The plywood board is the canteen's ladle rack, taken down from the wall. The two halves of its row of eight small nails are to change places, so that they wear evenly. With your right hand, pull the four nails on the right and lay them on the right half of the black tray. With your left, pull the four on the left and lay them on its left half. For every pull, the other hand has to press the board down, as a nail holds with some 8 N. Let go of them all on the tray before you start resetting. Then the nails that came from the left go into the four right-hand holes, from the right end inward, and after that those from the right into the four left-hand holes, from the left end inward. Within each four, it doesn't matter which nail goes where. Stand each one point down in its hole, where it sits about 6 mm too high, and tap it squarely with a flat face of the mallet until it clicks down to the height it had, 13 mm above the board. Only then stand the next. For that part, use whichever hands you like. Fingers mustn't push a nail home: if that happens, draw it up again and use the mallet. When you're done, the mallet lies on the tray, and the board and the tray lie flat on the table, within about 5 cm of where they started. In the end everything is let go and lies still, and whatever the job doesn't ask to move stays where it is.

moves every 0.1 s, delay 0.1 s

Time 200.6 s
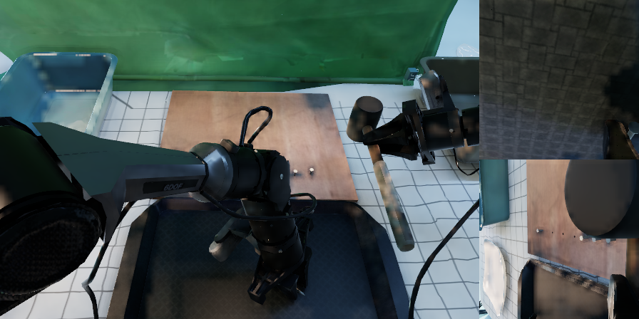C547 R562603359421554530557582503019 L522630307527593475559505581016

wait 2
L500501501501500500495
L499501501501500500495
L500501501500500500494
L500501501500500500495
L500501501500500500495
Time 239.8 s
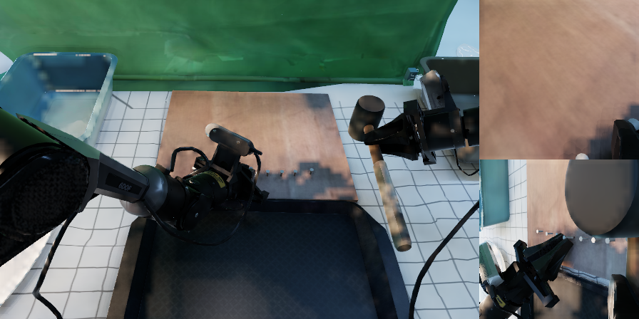C547 R562603359421554530557582503019 L507625364543552574586502449006

L500503498
L500502498
L500502498
L500502498
L500502498
L500502498
L500502498
L500502499
L500502499
L500502499499500501514
L500502499499500501510
hold
L500495503
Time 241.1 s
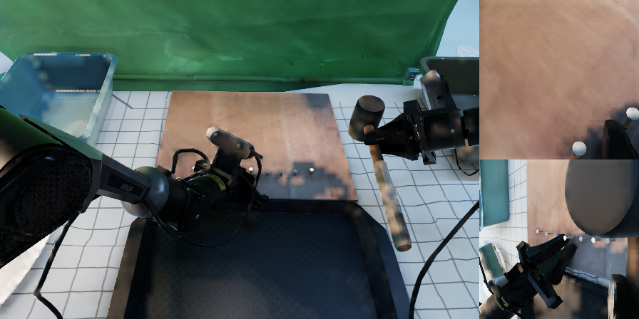C547 R562603359421554530557582503019 L507628363542555573586503448017

L501493503
L501493503
L499490501
L498487499
L493478492
L490469487
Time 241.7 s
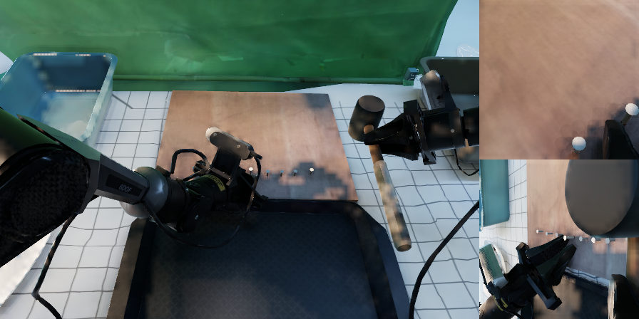C547 R562603359421554530557582503019 L506627362542555573586503448016

L489470486
L490476486
L493486491
L496493495
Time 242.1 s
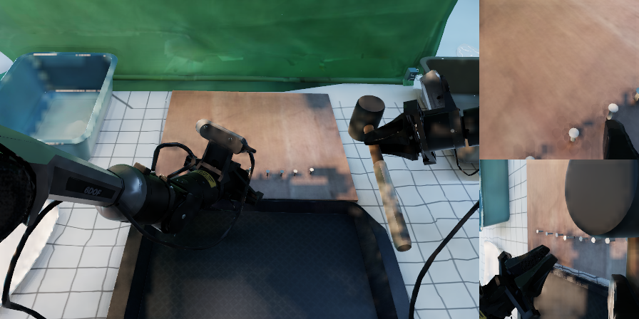C547 R562603359421554530557582503019 L504619359542553574586503449016

L498496498
L499497499
L499496500
L499496500
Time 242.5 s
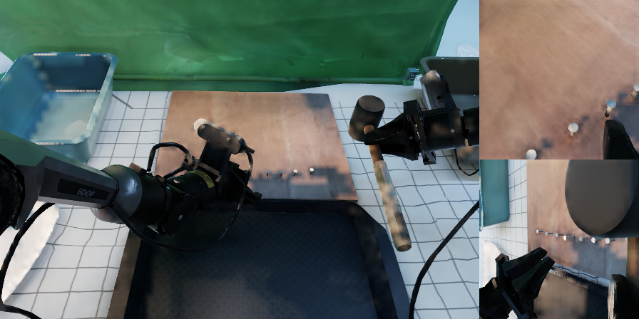C547 R562603359421554530557582503019 L503618358542553573586503449016

L499497500
L499498500
hold
hold
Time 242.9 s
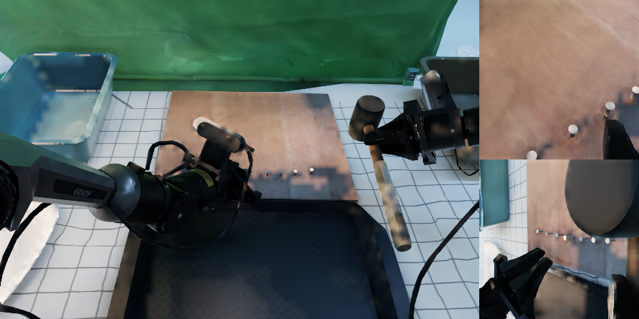C547 R562603359421554530557582503019 L503617357542553573586503449016

hold
R491500498499498500490 L495496498499499500500
R482500496499496500490 L489493495498499501500
R459499491498491500490 L471487486495496503500
R442498487498488500490 L455483479492494505500
R427497485498485499490 L439482471489490506500
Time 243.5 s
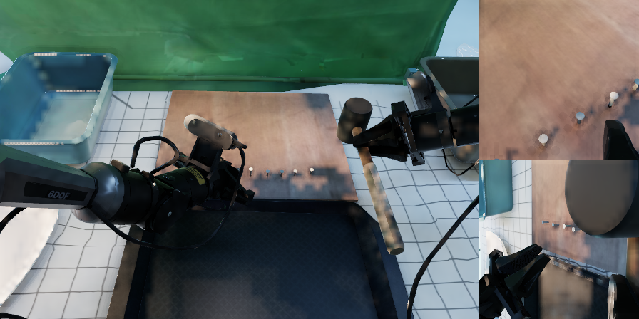C547 R557603358420554526556582505019 L500614355541555573586503450016

R422496485499484499490 L431482466488488507500
R423495488500485499490 L427483463488486506500
R427498489500486499490 L426483462489485505500
R445502493500490499490 L426483462490483504500
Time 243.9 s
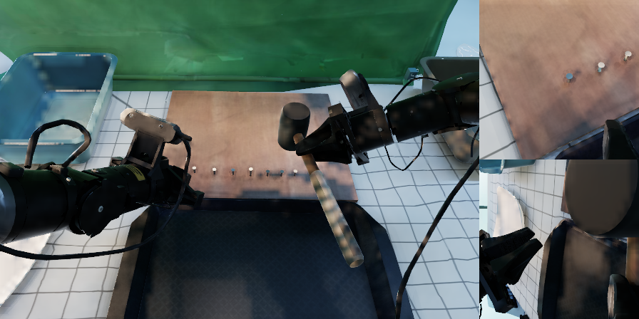C547 R528600351415553507553583516019 L475606343526566570593503463016

R461504497501494498490 L427484462491481503500
R481505502 L429484464493479503500
R494505507 L432485465493478503500
R500554509 L447489473495482502500
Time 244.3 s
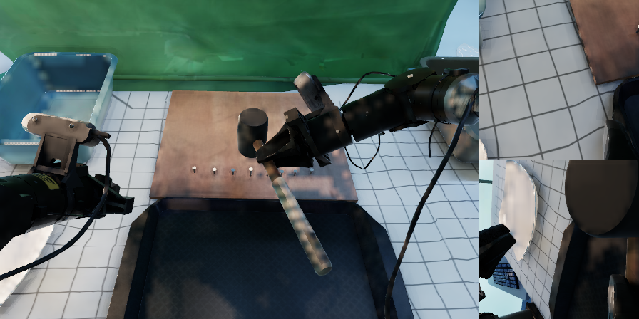C547 R515600347415553498551583521019 L451599331508573568599503485016

R501603510 L461493480496486501500
R502543506 L480498489497493501500
R504459500 L491500495498497501500
R512434501498504499490 L498501499
